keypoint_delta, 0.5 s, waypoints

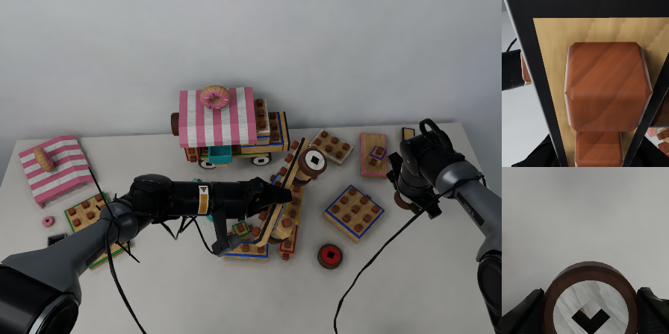R 332 704 378, 24 96 15, 41 4 -91, 51. L 52 599 314, 94 30 15, -33 93 17, 31. Camera 800, 0 84 54, 100 0 0

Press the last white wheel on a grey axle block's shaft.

R430421447451497492445500591 L500500500510471495490529505
